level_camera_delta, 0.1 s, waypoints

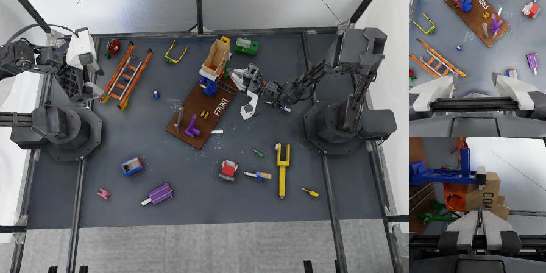R 76 830 500, -85 1 52, -5 -100 -5, 0. L -293 670 363, 48 87 13, 27 0 -96, 62. Camera 968, -1 95 30, 100 1 0

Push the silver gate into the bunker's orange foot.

R519477486493499500540 L500500501500499499501
